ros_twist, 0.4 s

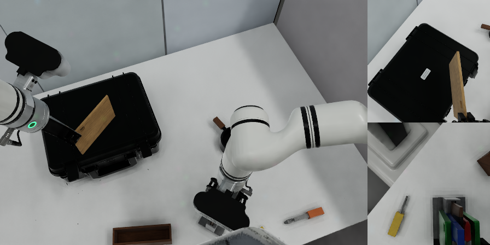R 257 -151 84, 0 0 -100, 78 63 0, 55. L 441 115 256, 17 -22 -96, -79 -61 0, 5. Camera 90 12 841, 45 -17 -88, -35 -94 0

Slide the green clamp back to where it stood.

right_twist: {linear: {x: 0.011, y: -0.015, z: 0.132}, angular: {x: 0.05, y: 0.03, z: -0.01}}
right_gripper: {position: 0.047}
left_twist: {linear: {x: 0.000, y: 0.000, z: 0.000}, angular: {x: 0.00, y: 0.00, z: 0.00}}
left_gripper: {position: 0.000}
